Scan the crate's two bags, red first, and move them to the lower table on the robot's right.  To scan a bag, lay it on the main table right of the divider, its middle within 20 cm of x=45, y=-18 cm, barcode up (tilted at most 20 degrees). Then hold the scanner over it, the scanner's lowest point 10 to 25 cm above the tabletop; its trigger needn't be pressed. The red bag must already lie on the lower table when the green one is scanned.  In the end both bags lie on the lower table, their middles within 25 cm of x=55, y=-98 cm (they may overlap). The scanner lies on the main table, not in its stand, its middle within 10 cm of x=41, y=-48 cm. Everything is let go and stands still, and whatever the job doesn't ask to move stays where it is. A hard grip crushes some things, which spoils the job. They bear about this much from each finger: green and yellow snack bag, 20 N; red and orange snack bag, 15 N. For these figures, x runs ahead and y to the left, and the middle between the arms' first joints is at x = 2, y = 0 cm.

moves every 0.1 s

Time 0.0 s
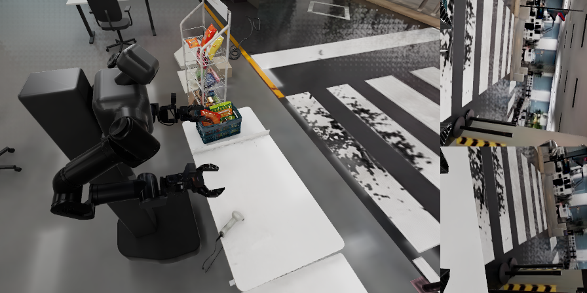C550 R505708378592527527525510404096e370658333 L480703489599507514515489402096e337672465

R500504497499499502468 L500502504500502504475
R500508494497497503468 L500504508501504507475
R500513489495495505473e515495464 L500504515502507511480e494490543
R499518486494494507487e521492454 L500507519502509516492e496488552
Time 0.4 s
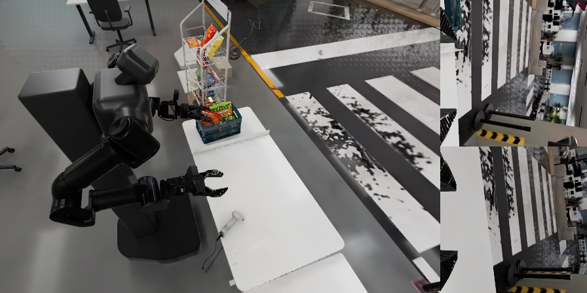C550 R505712375589534530529508405065e374657326 L480707493598521507509490401072e336670475

R499520485493492507500 L501506521504510517500
R499520483493492507500 L501504521504509516500
R500521481493492508500e522490466 L502504523504509515500
R500522481493492508500e524490466 L502503523503510515500
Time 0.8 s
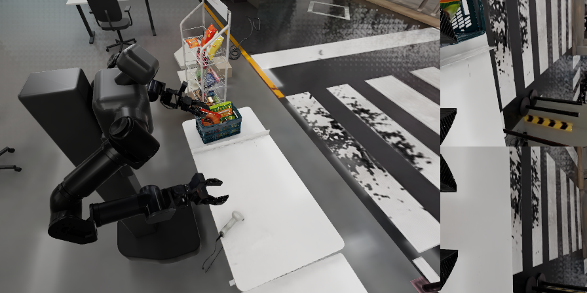C550 R505721368581546536539504408064e381654313 L479711501589545494496494400071e339666494

R500522481492492508500 L502504524503509516500
R499523481492493508500 L502504525504509516500
R500521481492493508500 L503504524504510516500
R500522482493492508500 L503506526504509516500
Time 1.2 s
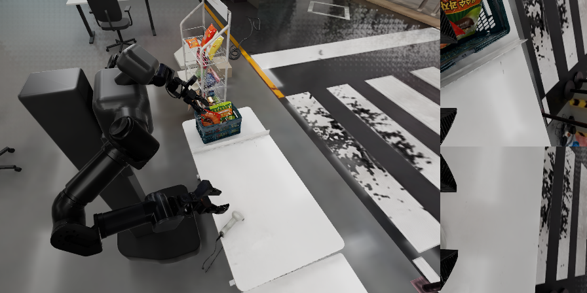C550 R504730361570560539549500413064e389652304 L479714509574566484483495402071e351662513

R501520482493492507500 L503506526503509516500
R501521481493493508500 L502507524503509516500
R501521481493493508500 L502508524503509516500
R502521481493492508500 L501509522502509517500
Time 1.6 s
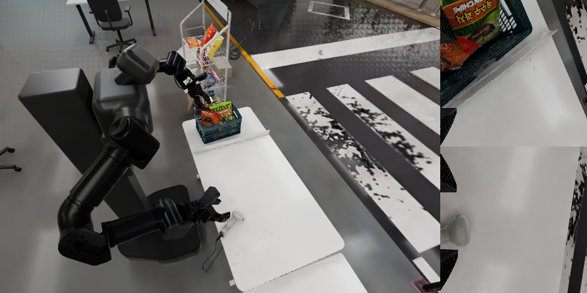C550 R503738355560570540557498418064e397651299 L479717517556580478472493404071e365653529

R501522481493492508500 L500509524503508518500
R502521481493493507500 L500509524503509517500
R501521482493493508500 L500509523502509517500
R501518484494494507500 L502507520502507515500
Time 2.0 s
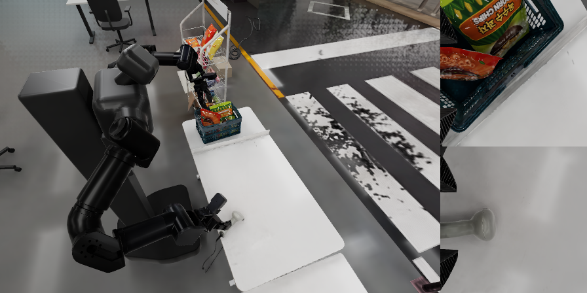C550 R503747347545581538567498425064e409650293 L478721527528593475461487409071e385645538

R501512489496496504500 L503505511501505509500
R499511492497496504500 L501505509501505508500
R499511492497496504500 L500505511501505509500
R501509492497497504500 L501504509501504508500
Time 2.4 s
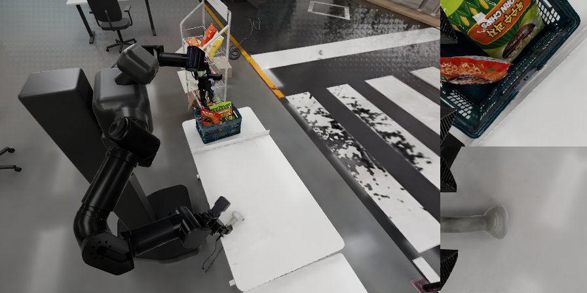C550 R503752343538585537571499429064e415649291 L479723532514596475456483412071e395645538

R500508494497498503500 L500504508501503507500
R500506496498498502500 L500504506501502505500
R499506495498498502500 L500503506501502504500
R500506494498498502500 L500503507501503505500
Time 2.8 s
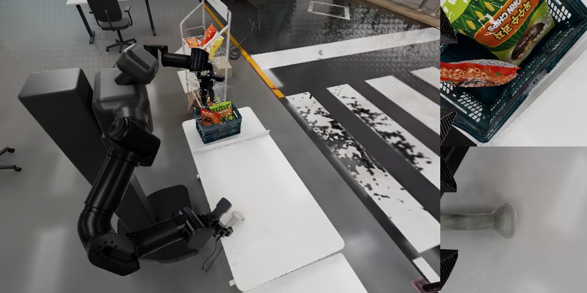C550 R503754341534587535572499431064e418649290 L479724534506597476454481413071e400644538

R500506495498498502500 L501503507501503505500
R500505496499498502500 L501502505500502504500
R500503498 L500501503
hold
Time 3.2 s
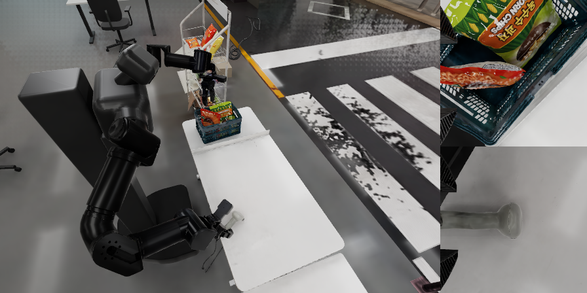C550 R503756340532588535574500432064e421649290 L479725536501597476453479414071e404644537

hold
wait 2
L501505499501500500495
L502511497501500500495
L501522495500500500492
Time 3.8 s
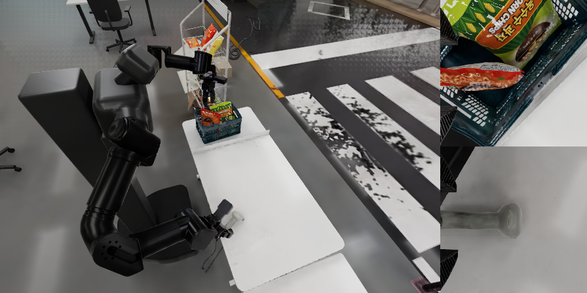C550 R503756340532588535574500433064e421649290 L480728535501597477453480414067e405645536

L501529494500499500492
L500532492499499501493
L500529492
L499519496
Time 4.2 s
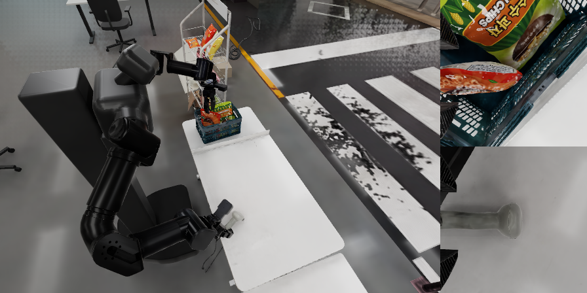C550 R503756340532588535574500433064e421649290 L480738533501597477453480414060e406650534

L499515497500499500495
L500515497500500500495
L499515495
L499512497
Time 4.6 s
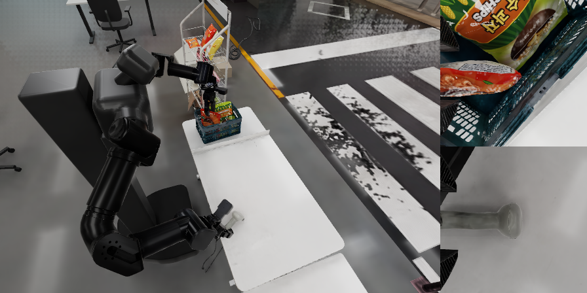C550 R503756340532588535574500433064e421649290 L480745531501597476453479414055e407653532

L498510498
L499507498
L500506499
L500507499
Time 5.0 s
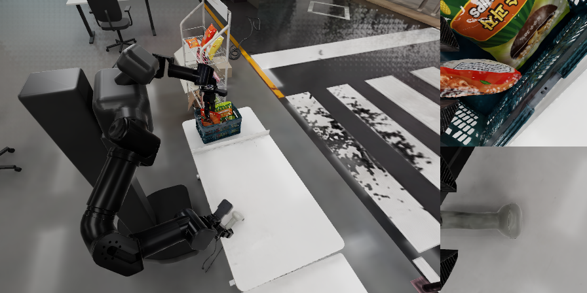C550 R503756340532588535574500433064e421649290 L480747531500597476453479414055e408655532

L499508498
L499508498
L500505499500499499495
L500502500500499500495
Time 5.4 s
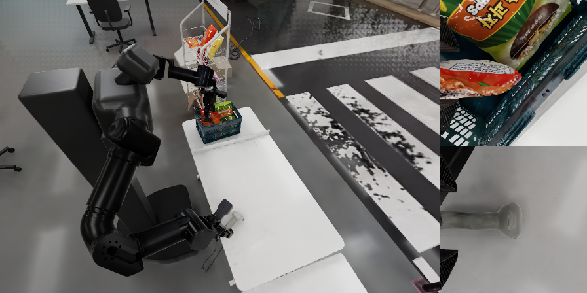C550 R503756340532588535574500433064e421649290 L480750530501597477454480414053e408656531

L499500499500500500492
L500500500500500500492
L499500500500500500492
L499500500500500500492
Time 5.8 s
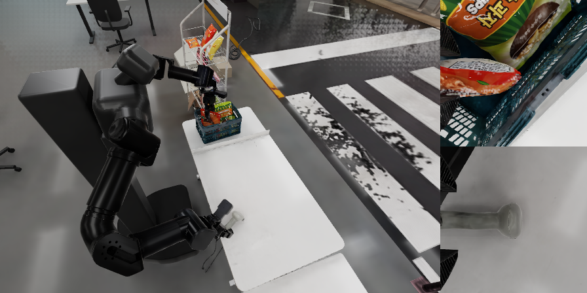C550 R503756340532588535574500433064e421649290 L480750530501597476454480414043e408656531

L499500500500500500492
L500500500500500500492
L500500500500500500492
L500500500500500500492
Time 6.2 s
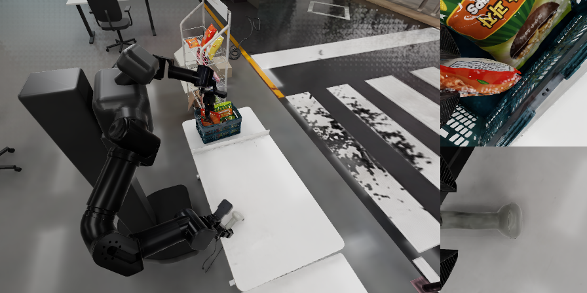C550 R503756340532588535574500433064e421649290 L480750530501597477454480414039e408656531

L500500500500500500492
L500500500500500500506
hold
hold
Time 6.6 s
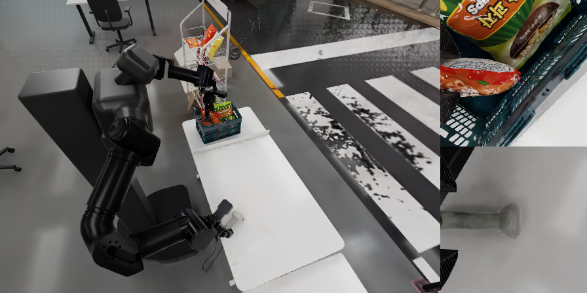C550 R503756340532588535574500433064e421649290 L480750530501597477454480414038e407656531

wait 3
L500489500
L500478500
L502460501
L503447500
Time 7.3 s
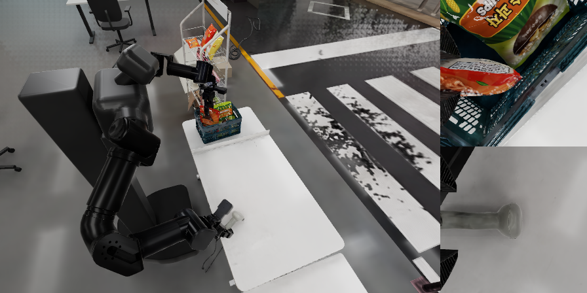C550 R503756340532588535574500433064e421649290 L479739530500597476454479414038e406651534

L504441500
L504441500
L503442501
L503442501
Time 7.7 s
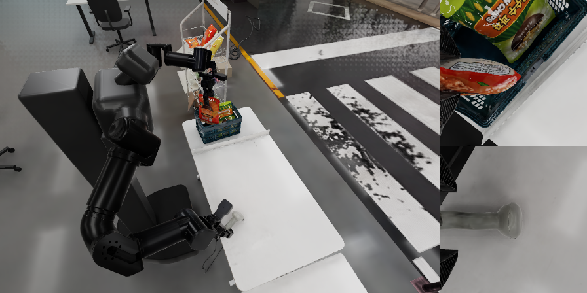C550 R503756340532588535574500433064e421649290 L479716530500597476454479414038e405642538

L503454501
L503466501
L501484501
L502494501
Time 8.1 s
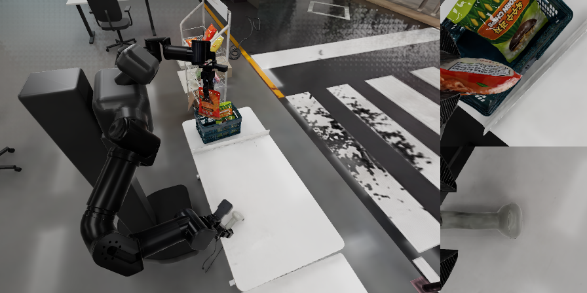C550 R503756340532588535574500433064e421649290 L480704530501597476454479414038e405636539

hold
hold
hold
L501499493501502497500
L502499486502504495500
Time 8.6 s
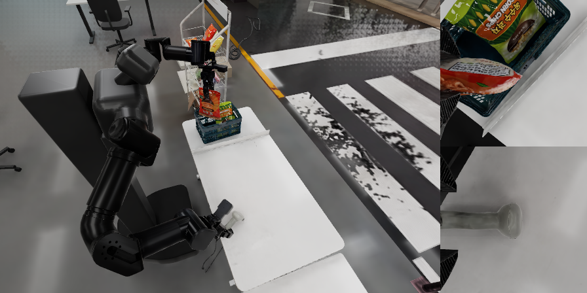C550 R503756340532588535574500433064e421649290 L480704529503597478452482414038e404637539

L502499475503506492500
L503499468505508489500
L503498464505509488500
L502498463504509488500
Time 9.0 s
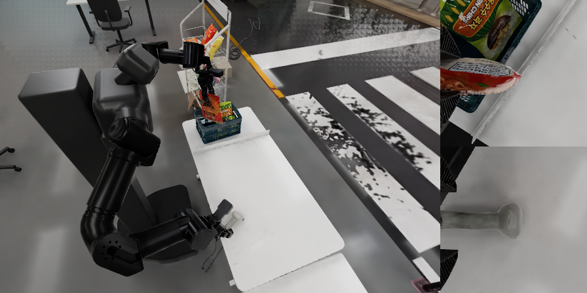C550 R503756340532588535574500433064e421649290 L482704517516597484441496419038e400642538

L503498463504509489500
L503499462504509489500
L503499463504509488500
L502498464504508488500
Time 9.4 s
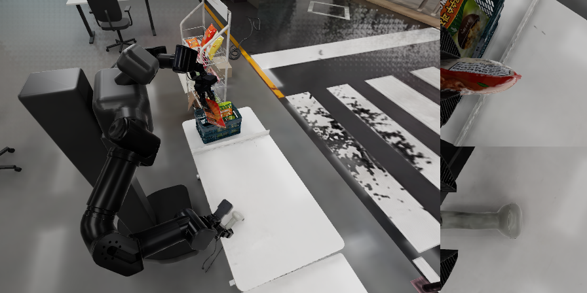C550 R503756340532588535574500433064e421649290 L483704504529595487433510426038e397647537

L502498463505508488500e498506498
L503498464505509488500
L504499466505509489500
L501504464504509490500
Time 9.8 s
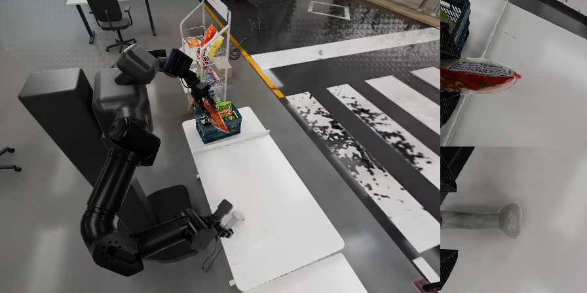C550 R503756340532588535574500433064e421649290 L485703489546588490428530437038e396651535

L499508464504509490500
L499511465504508490500
L498514465504508490500
L496517466503509491500e499503498
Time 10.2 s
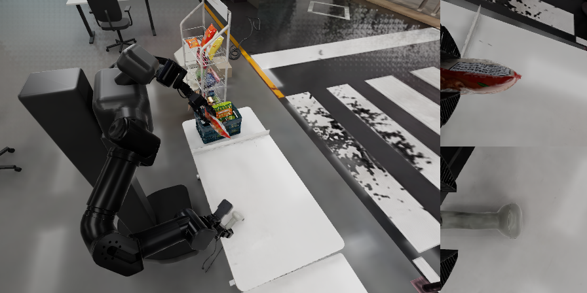C550 R503756340532588535574500433064e421649290 L486707476559580490428546447038e396656533

L494521467503508492500e500501500
L495522471504507492500
L496523470504508492500
L495525470504508492500
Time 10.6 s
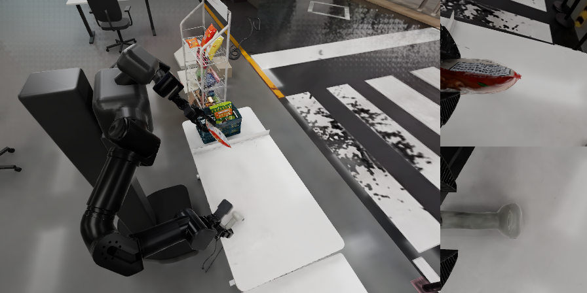C550 R503756340532588535574500433064e421649290 L486715464568572488431559458038e397658532

L494527471504507493500
L494527470504508493500
L495526471504508492500
L495526473504507492500
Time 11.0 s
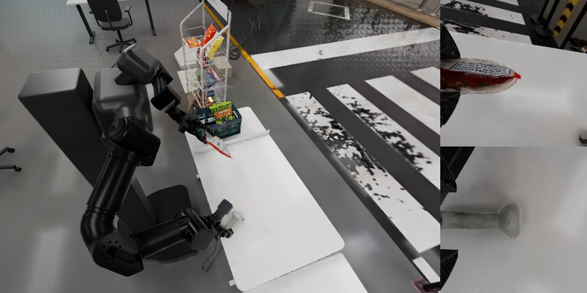C550 R503756340532588535574500433064e421649290 L485724453576563485436570469037e400663528

L495527472504507492500
L496526472504507492500
L496526473504507492500
L496525474504507492500
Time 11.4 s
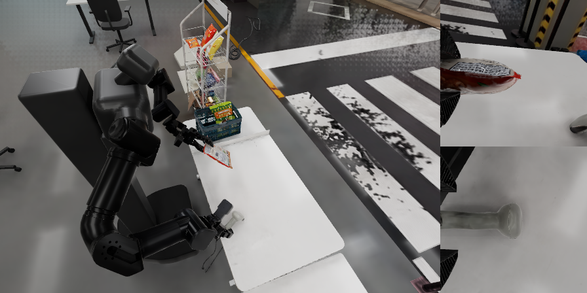C550 R503756340532588535574500433064e421649290 L485732441582553480443580478037e404670522

L495526473505507492500
L495526473505507492500
L496526472504507491500
L496526474504507491500
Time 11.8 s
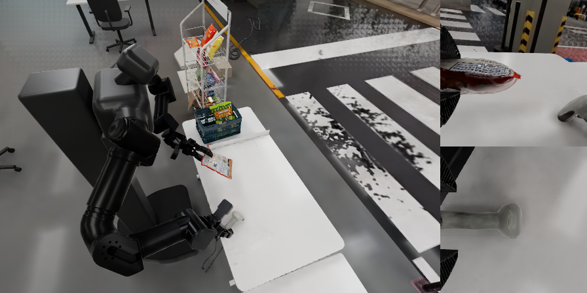C550 R503756340532588535574500433064e421649290 L484742430587543475453588489037e408677514

L496526474505507492500
L496525474505507491500
L497524473504507491500e500518473
L496526474505506492500
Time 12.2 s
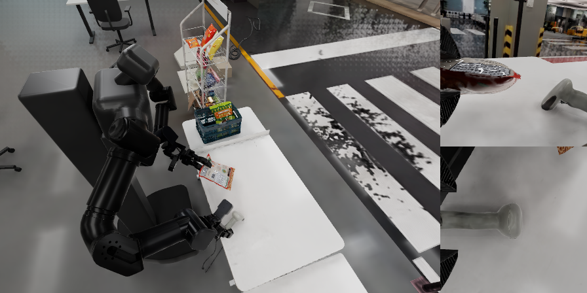C550 R503756340532588535574500433064e421649290 L483751419589533468465594498037e410683504

L496526474505506491500
L497524473504507490500
L497526477504506492500
L498524481504505494500
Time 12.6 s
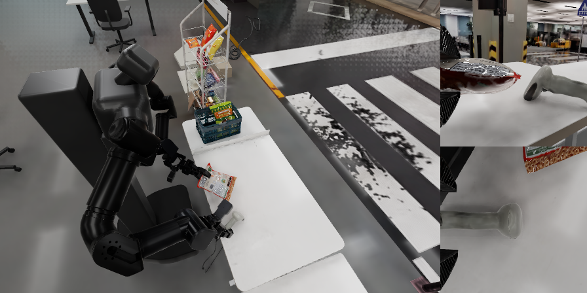C550 R503756340532588535574500433064e421649290 L483760408589523462477597506037e410689492

L498516488503503496500
L498515495502502498500
L498516497
L499516498500500499500
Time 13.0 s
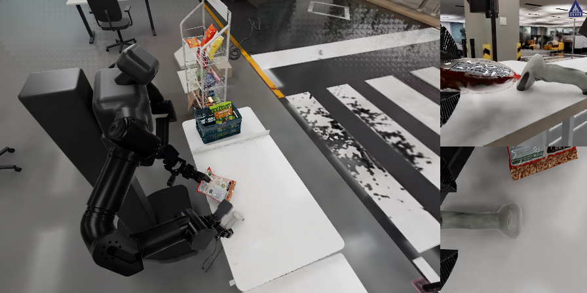C550 R503756340532588535574500433064e421649290 L482766406589521460481598508037e410691486

L500512498
L500508500
L500507501e493503496
L500507500e492503495
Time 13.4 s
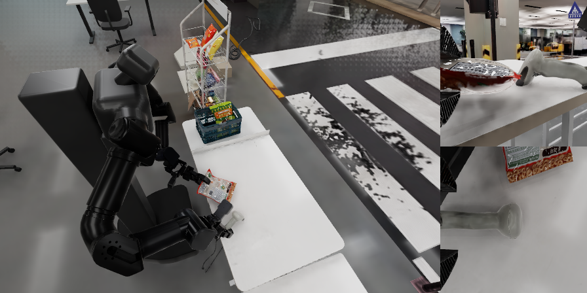C550 R503756340532588535574500433064e421649290 L482769405589520460481598508037e409692482

L500508501
L500508500
L500505500
L500503500500500500520
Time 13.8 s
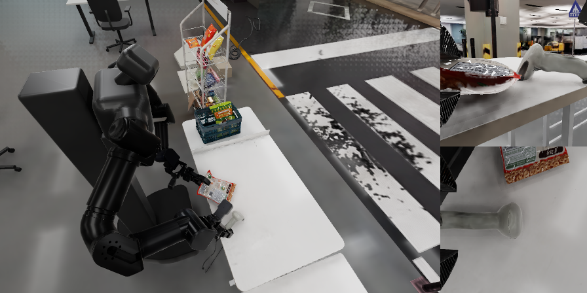C550 R503756340532588535574500433064e421649290 L482772405589521460481598508039e407693480

L501502500500500500520
L500501500500500500515
L500501501500500500505
hold
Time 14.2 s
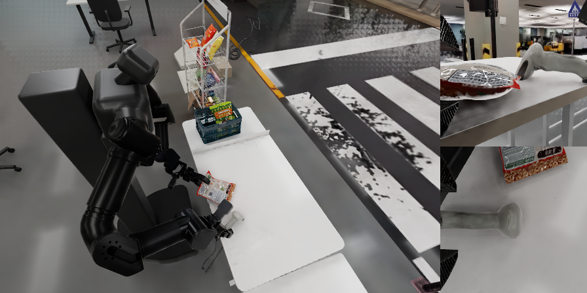C550 R503756340532588535574500433064e421649290 L482772405589521460481598508056e408693480

hold
hold
R502505503 L494499504
R505511506 L488498507
R509520511499501500500 L478496512
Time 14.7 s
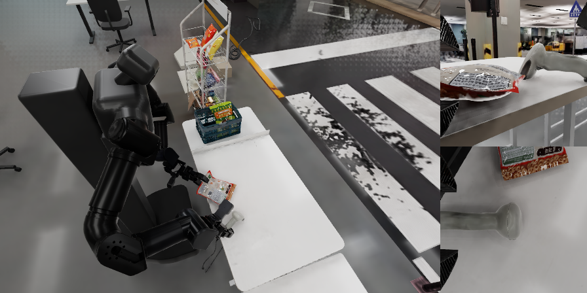C550 R504758341532588535574500433064e422650290 L480772407589521460481598509056e407693482

R512526514 L471494515
R512529516 L470492518498500500500
R513530515 L472488518497499500500
R512529515 L479482520494496501500
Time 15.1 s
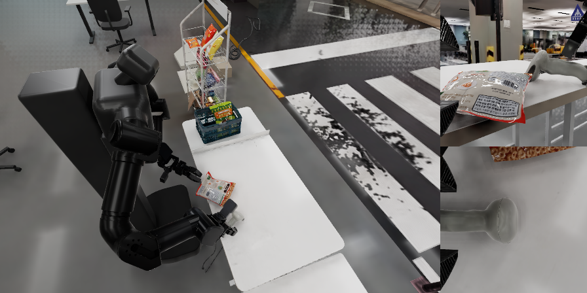C550 R509770347532589534574499432064e429661296 L469767416590519461481598505056e400691492

R511528514 L483477521491494501500
R507519510 L491483515493495500500e482494516
R504512507 L494482515492495501500e482494515
R504511505 L495476520489493501500
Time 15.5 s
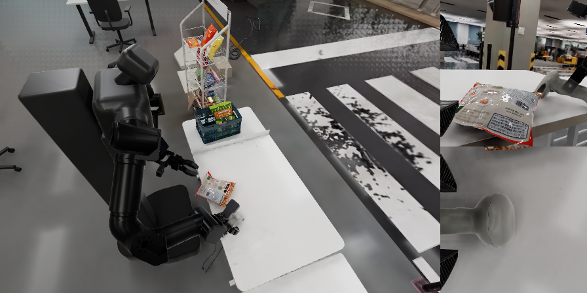C550 R512778350532589534573499432064e433667300 L465759424593515466481598492056e393688500

R502510505 L496475521489492500500
R500506503501501500460 L496477517490493500500
R500502502501501500460 L496480515491494501500
R499501501500501500460 L497483514492495501500
